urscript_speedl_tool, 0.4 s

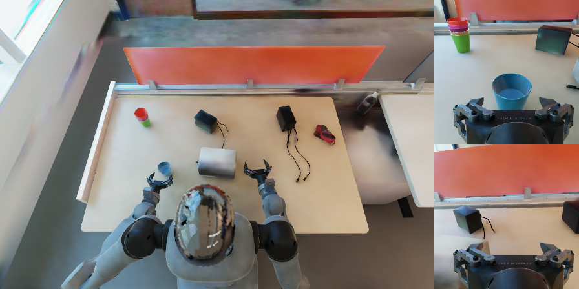R 173 1184 510, -18 36 92, 98 10 15, 102. L -341 1290 482, 10 48 87, 99 -2 -10, 101. Camera 1366, -2 89 46, 100 2 0

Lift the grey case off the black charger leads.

speedl(in_tool([-0.001, -0.068, 0.029, 0.21, -0.62, 0.56]), a=5) # right
rq_move(0) # right
speedl(in_tool([0.087, 0.124, -0.022, -0.36, -0.50, -0.31]), a=5) # left
rq_move(1) # left
